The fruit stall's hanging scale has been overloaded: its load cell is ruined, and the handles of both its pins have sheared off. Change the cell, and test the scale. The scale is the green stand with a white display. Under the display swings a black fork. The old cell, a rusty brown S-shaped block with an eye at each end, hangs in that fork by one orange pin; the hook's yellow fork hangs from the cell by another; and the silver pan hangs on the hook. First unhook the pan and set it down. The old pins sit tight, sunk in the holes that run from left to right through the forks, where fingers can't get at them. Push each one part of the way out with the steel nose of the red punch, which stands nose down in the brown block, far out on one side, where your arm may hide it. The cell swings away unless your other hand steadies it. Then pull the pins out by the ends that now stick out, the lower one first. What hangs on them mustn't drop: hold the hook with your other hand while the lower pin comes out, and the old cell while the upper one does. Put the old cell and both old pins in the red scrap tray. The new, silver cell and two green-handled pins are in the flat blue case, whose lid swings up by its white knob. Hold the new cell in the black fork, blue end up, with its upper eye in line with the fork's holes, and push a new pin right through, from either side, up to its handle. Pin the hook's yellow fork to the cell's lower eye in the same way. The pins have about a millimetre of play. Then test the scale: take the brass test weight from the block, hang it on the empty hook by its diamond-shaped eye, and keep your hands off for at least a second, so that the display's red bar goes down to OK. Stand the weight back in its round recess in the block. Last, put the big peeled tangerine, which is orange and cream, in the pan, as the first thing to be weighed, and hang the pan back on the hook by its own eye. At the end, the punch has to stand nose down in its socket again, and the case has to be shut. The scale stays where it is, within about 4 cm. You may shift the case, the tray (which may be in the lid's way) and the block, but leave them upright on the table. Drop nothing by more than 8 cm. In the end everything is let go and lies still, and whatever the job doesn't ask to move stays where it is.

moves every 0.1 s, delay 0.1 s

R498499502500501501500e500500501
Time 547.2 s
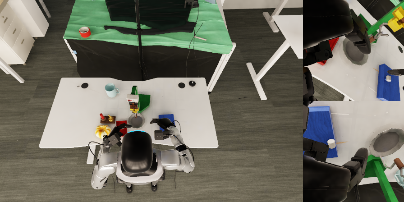C560 R507765351454587484446486583100e549739295 L467755339585552495486514402098e432740276

R493495506501502505500e499500504
R486489512501504511500e498501508
R480484517501507518500e497501513
R475481522500509522500e496501517
R473479525498511524500e495500520
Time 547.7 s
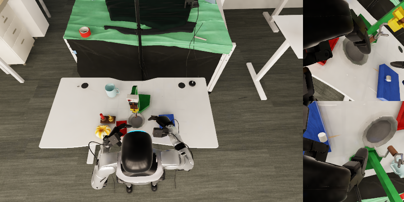C560 R502761356441580490453477585100e548739299 L467755339585552495486514402098e432740276

R473480527495513525500e493499522
R474483526492515524500e493498523
R476487526490516522500e492497524
R478493524488516518500e492495525
R480499521486515514500e492494525
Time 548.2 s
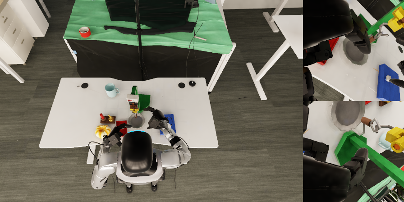C560 R490752368416555500482472594100e545738309 L467755339585552495486514402098e432740276

R482505518484514509500e491493524
R484509514484513505500e491492522
R488511511485512502500e492492520
R491512507487510499500e493492517
R493511505489508497500e494493515
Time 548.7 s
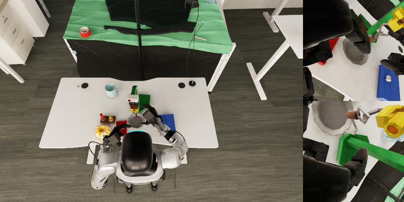C560 R483754375412546508504491600100e541735319 L467755339585552495486514402098e432740276

R495509503492506497500e495494511
R497505503495504498500e496496508
R499502502498502499500e498498504
R500499503
R500497503
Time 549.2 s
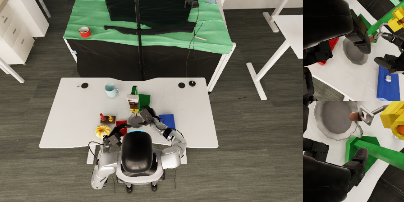C560 R481758375414550508511502599100e539734322 L467755339585552495486514402098e432740276

R500497503
R500496503
R500497502
R500498502
R500498501
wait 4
R499499500500500500460 L500500500500500500460
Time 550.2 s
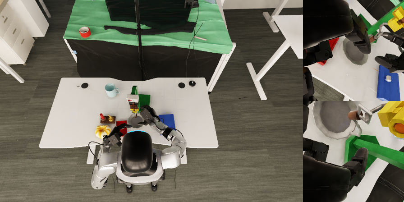C560 R482757376414550509511501599100e539733323 L467755339585552495486514402098e432740276

R500500500500500500460 L500500500500500500460
R500500500500500500460 L500500500500500500460
R500500500500500500467 L500500500500500500468
R500500500500500500478 L500500500500500500479
R500500500500500500489 L500500500500500500490
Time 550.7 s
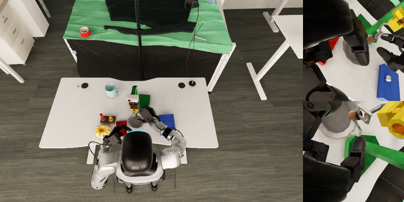C560 R481757376414550509511501599050e539733323 L467755339585552495486514402050e432740276

hold
hold
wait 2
L491501509500499508500
L481502517500497516500
L474502523500496522500
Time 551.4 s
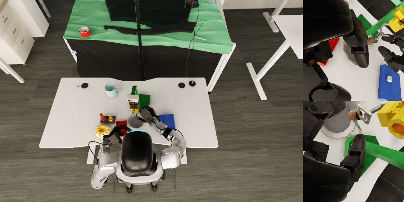C560 R481757376414550509511501599044e539733323 L465755341583556495486513402044e431739277

L471502524500495522500
L471502525500495523500
L470502525500494523500
R493504502 L470503525500494523500
R487508503 L470503525500495523500
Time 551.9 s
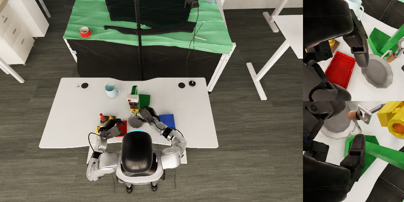C560 R481757376414550509511501599044e538733323 L454756351560580499487508401044e425737286

R484512505 L469503525500495523500
R485514505 L468503525500494524500
R491510503 L468503525500494524500
R497506501 L468502526501494524500
R500503500 L468501526501494524500
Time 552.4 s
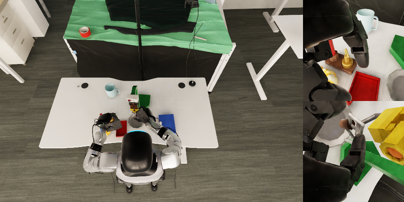C560 R475760377414549509511501599044e532735324 L443757361531595500491503400044e421733296

R500502500 L467501526501494524500
L466501526501494524500
L466500526501494524500
L467499525501494523500
L470498522501494520500
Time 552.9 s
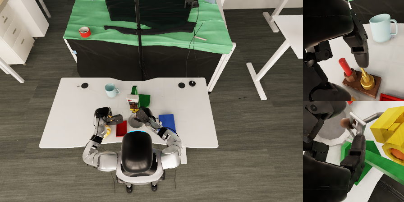C560 R475761377414550510511501599044e532735324 L431759371498600500495499400044e420729306

L474497518502495517500
L482495513502497511500
L486494512503497508500
L487493513503497508500
L487493513503497508500
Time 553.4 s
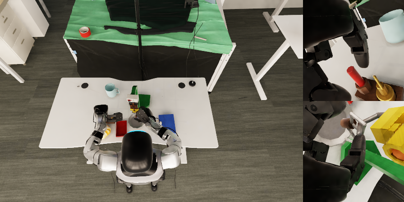C560 R475761377414551509511501599044e532735324 L424761375479598497499497400044e421727311

L487493512503498508500
L488493511503498507500
L489492511503498507500
L489492511503498507500
L490491510503498505500
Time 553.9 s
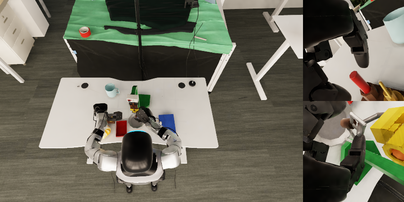C560 R475761377414551509511501599044e532735324 L421761378470595497501497400044e422727314

L492491508503498503500
L494491507503498502500
L496491507503499502500
L496490507504499502500
L496490507504499501500
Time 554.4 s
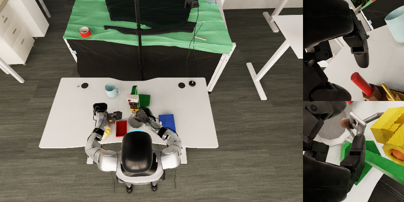C560 R475761377414551509511501599044e532735324 L420762379468595496501496400044e423726315

L496490507504499501500
L496492505503499501500
L496495503
L497497501
L498498501
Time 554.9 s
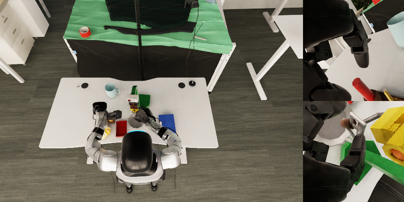C560 R475761377414551509511501599044e532735324 L419760380467594499502499400044e423726315

hold
hold
hold
hold
R500500500500500500460
R500500500500500500460
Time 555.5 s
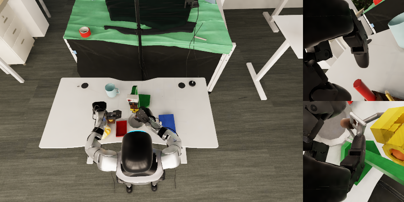C560 R475761377414551509511501599038e532735324 L419759380467594499502500400044e423726316

R500500500500500500472
R500500500500500500489
R500500500500500500489
R500500500500500500489
R502497500499499492490 L497510501
R504494500498498485490 L493520502
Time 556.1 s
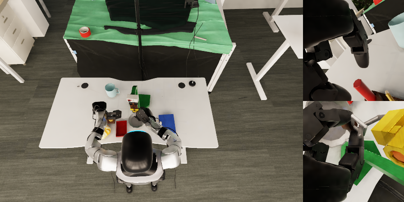C560 R475761377415552509511501599015e532734325 L418760380466594500502500400044e423726316

R508491498497498483490 L491527501
R511491496497499484490 L493529501
R513490496498500490490 L496519501
R513488497499500496490 L500510500
R515488497 L502504499
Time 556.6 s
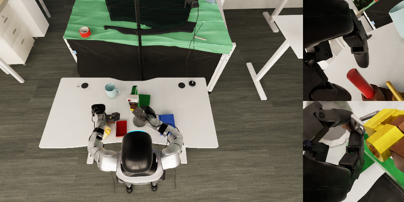C560 R479757377428569506509500600015e535730328 L414768381464593500502500400044e425727317

R516489498 L504503500
R512495491 L505503500
R508499486 L504503499
R499503475500501504490 L504501500
R493504469501502507490 L503501500
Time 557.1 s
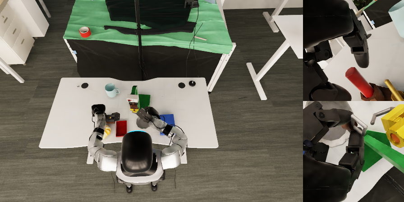C560 R485756372428569506509501600015e540730325 L415769381465594500502500400044e425727317

R492503473502502508490
R488501477503502511490
R486501479504501512490
R486502479503501511490
R488499485503501509490
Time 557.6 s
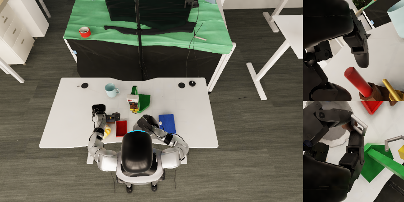C560 R481760360420559508511502599015e542736316 L415769381466594499502500400044e425727317

R492503490502501506490
R494507492502500505490
R496509492501500504490
R497507494
R498506496
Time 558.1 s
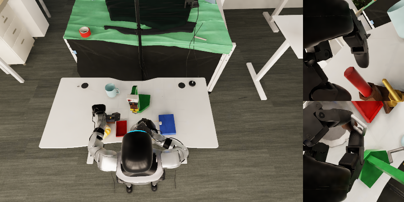C560 R478762356415552510512501599015e541739312 L415769381466594499502500400044e426728317

R498507498
R499509498
R499509498
R500509497
R499505497
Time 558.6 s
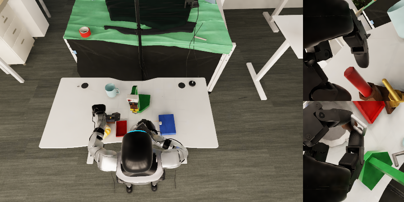C560 R478765356415552510512500599015e541740311 L415769381466594499502500400044e426728317

R499503497
R499501497
R499501497
R499501497
R499501497
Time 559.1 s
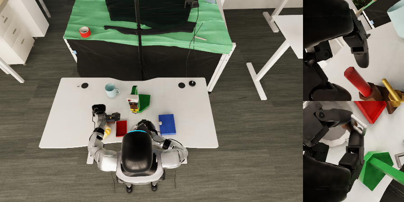C560 R478766356415552510512500599015e540740311 L415769381466594499502500400044e426728317

R499500498
hold
hold
R499500499500500501530 L499500500500499500460
R499500499500500501530 L500500500500499500460
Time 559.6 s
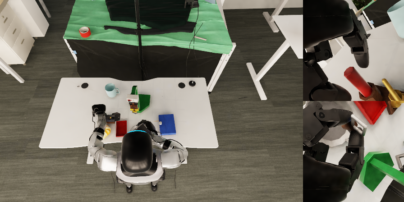C560 R478766356415551510512501599015e540740311 L415769381466594499502500400038e426728317

R500500500500500500522 L500500500500500500471
R501501500500500499516 L499499500500500500486
R501502500500500499511 L499499500500500500486
R501501500500500499508 L500500500500500500486
R501501500500500500507
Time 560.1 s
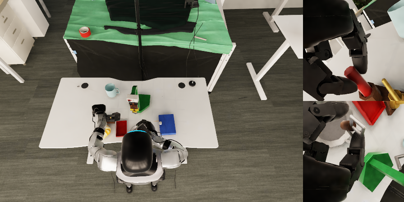C560 R478766356414551510512500599033e541740310 L415769381466594499503500400017e425727317

R501501500500501500506
R500500500500500500506
R512492500500500500505 L499485500
R524483499500500500505 L499470500
R522470506500500503505 L500463499500500495490
R513463513500500505505 L501466497500500491490
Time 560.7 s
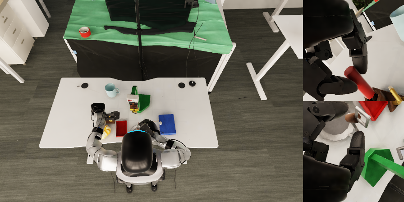C560 R483763356415552511512500599035e544738310 L415763381466594499502499400017e423726316

R507461519500500506505 L502477496500501486490
R507461521500500506505 L502486495500501484490
R506464520499500506505 L502493495499501483490
R506464521500500508505 L502492495500500484490
R505463521500500509505 L503492495500500483490
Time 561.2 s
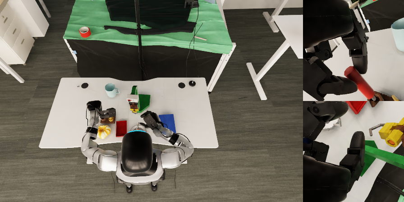C560 R486747363411545509511500599035e548733316 L416755379485599499500499400017e419723314

R505464522501500510505 L502492495499500484490
R503465522500500510505 L504492497500500484490
R502463522500500510505 L504493496499500483490
R501463521500501510505 L504493497499500484490
R494474516500501508505 L506492496499500481490
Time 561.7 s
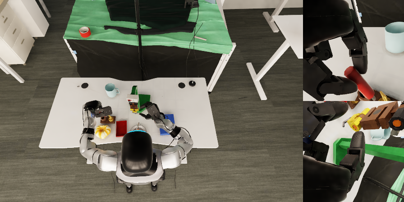C560 R485731372406532508509500600035e547729322 L418752378509600498499498400017e417722312

R488485513500501505500 L509490496499500478490
R481495510 L513488497499500476490
R478502508 L515490497499501476490
R486504506 L518490498499501475490
R496501505 L519489499499501475490
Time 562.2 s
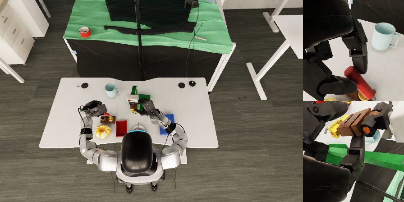C560 R477728375404527507508502600035e541728327 L424748376539592496496497400017e418722313

R502497504 L520489500499501475490
R501496503 L521488501499501475490
R501496503 L522487502500501475490
R501495503 L522487502499501475490
R501496503 L522487503499501475490
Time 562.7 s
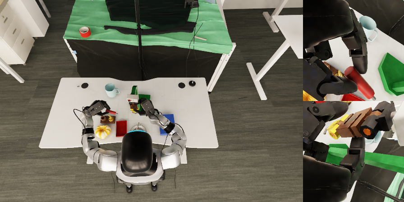C560 R477728376404527508509502600035e539728327 L433744376569572494493498400017e421725314

R501497502 L522487504499501475490
R501498502 L522488504499501476490
L520489504499501479490
L515491503499500484490
L512494502500500489490
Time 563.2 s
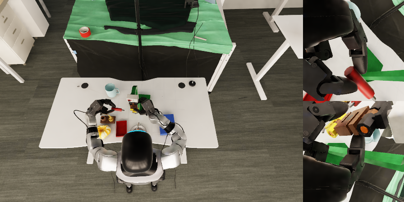C560 R477727376404527509509501600035e539728328 L442740378589545492491499400017e425727317

L512495501500500493490
L512496500500501495490
L510497500500501495490
L510499499500501495490
L510499499500500496490
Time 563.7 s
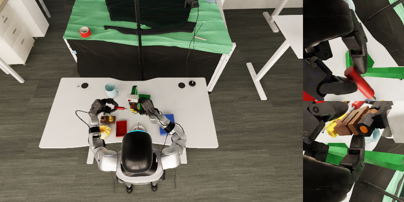C560 R477727376404527509509501600035e539728328 L447738379592537491491500400017e427729317

L510498499500500496490
L507498499500500497490
L504499499
L502499499
L502499500
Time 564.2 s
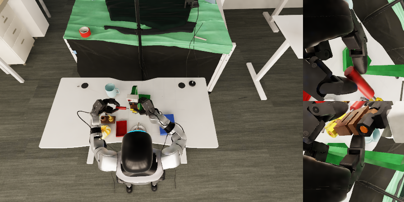C560 R477727376404527509509501600035e539728328 L449738379593535492491500400017e428730317

L502500499
L502500499
hold
R500500500500500500463
R500500500500500500463
R500500500500500500476
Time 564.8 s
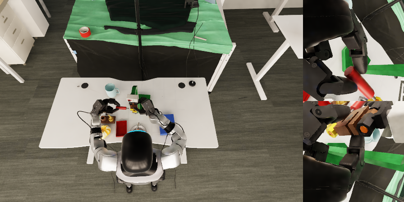C560 R477727376404527509509501600022e539728328 L449737379594534492491501400017e428730317

R500500500500500500486
R500500500500500500486
R500500500500500500486
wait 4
L503500500
L505501499500500498490
L507501499
L507500499
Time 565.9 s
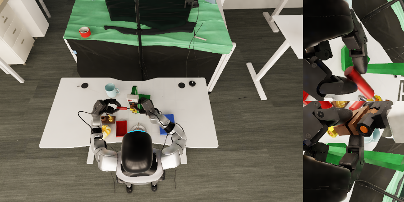C560 R477727376404527509509501600018e539728328 L451738378594532491491500400017e428731316

L505499500
L506499499
L507500499
L507500499
L508500499
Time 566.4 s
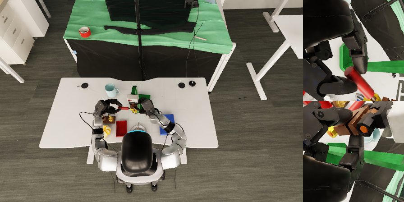C560 R477727377404527509509501600018e539728328 L453738378595532492492501400017e429732316

L508500499
L507500499
L507500499
L508501498
L507501498
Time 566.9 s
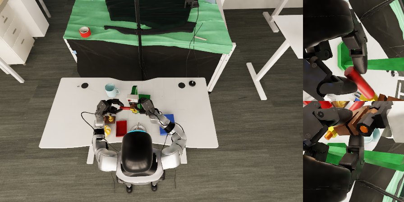C560 R477727377404527509510501600018e539728328 L456737378595531492492501400017e430732315

L504501499
L503501499
L503501499
L503501499
L503501499
L503501499
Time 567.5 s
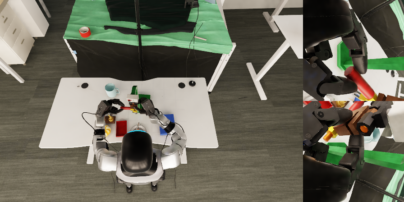C560 R477727377404527509510501600018e539728328 L456737378595531493493501400017e430733315

L502500499
L502500499
hold
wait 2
L491501501
L480501502
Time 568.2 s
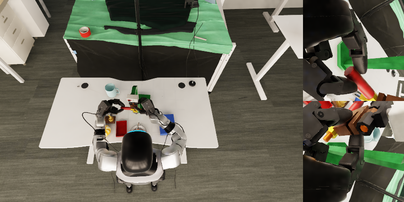C560 R477727377404527509510501600018e540728328 L457738378594532492491501400017e430733315

L477499504
L476496505500497500490
L479478504500497499490
L481460504501497500490
L482448504501497500490
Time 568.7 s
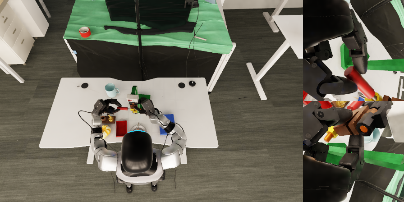C560 R477727377404527509510501600018e539728328 L451735378594533488488499401017e428730317

L484444504
L490462503
L496481501500497499490
L501493501500497499490
L502494501501497500490
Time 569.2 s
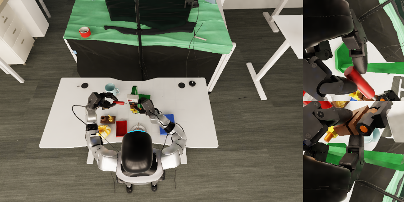C560 R477727377404527509510501600018e539728328 L449720378593533488487500401017e424724319

L501496502501497499490
L498497502501497499490
L495498502500496499490
L494498502500496500490
L494498503500497499490
